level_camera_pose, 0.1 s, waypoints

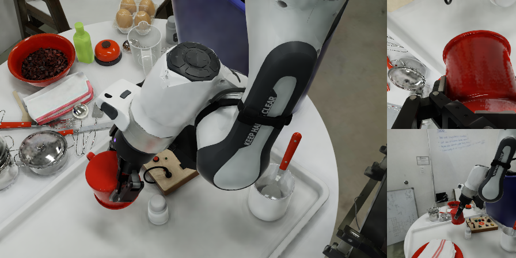R -150 770 425, -45 89 -3, 20 7 -98, 82. Camera 914, 0 82 57, 100 0 0
R463692356455589497520507402082

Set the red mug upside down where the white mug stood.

R457701359449586494515503401041
